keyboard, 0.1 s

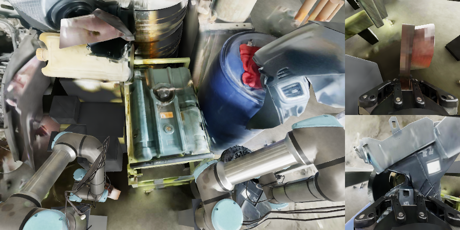R 638 1165 247, 0 100 0, -92 0 -39, 52. L -329 1636 243, 31 95 -3, -40 11 -91, 27. Camera 1707, 11 88 47, 99 -12 0

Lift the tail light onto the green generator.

R> f1 x1 L> r1 x27
